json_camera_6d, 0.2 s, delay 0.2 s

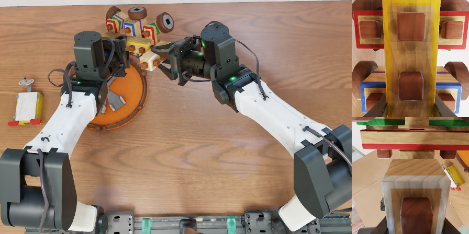R -49 -153 730, -86 -27 43, 9 76 65, 31. L -141 -201 802, 29 -63 72, -8 -77 -64, 31. Camera 887, 0 -32 -95
{"right": {"position": [-0.049, -0.153, 0.730], "rotation": [0.501, -0.597, 0.626, 0.093, 0.756, 0.648], "gripper": 0.031}, "left": {"position": [-0.141, -0.201, 0.802], "rotation": [-0.955, -0.127, 0.270, -0.078, -0.766, -0.638], "gripper": 0.031}}

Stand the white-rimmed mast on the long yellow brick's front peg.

{"right": {"position": [-0.049, -0.153, 0.733], "rotation": [0.507, -0.596, 0.623, 0.094, 0.757, 0.647], "gripper": 0.000}, "left": {"position": [-0.141, -0.201, 0.802], "rotation": [-0.955, -0.127, 0.270, -0.078, -0.766, -0.638], "gripper": 0.000}}
